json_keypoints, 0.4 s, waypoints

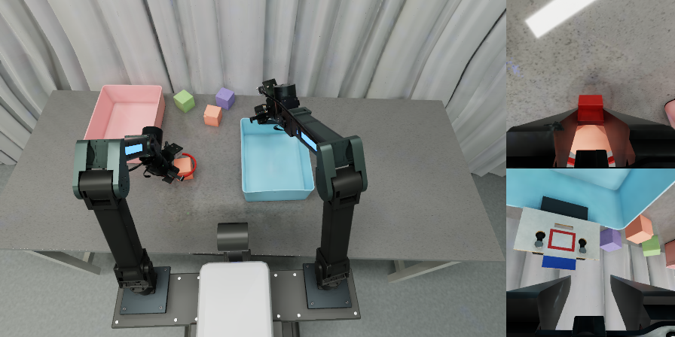R 541 -108 230, 72 26 -64, -35 94 -1, 47. L 363 246 79, 12 -7 -99, 53 85 0, 28. Camera -120 -28 993, 49 -3 -87, -3 -100 1
{"right": {"points": [454.5, -138.6, 307.1, 552.8, -139.1, 230.7, 529.6, -76.1, 229.9]}, "left": {"points": [348.7, 254.5, 197.9, 376.0, 265.8, 79.2, 350.6, 225.4, 79.1]}}

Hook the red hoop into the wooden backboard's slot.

{"right": {"points": [439.5, -101.7, 342.5, 512.6, -53.9, 255.8, 470.5, -20.3, 255.6]}, "left": {"points": [331.7, 207.9, 226.0, 397.9, 195.0, 126.3, 387.8, 178.0, 123.8]}}
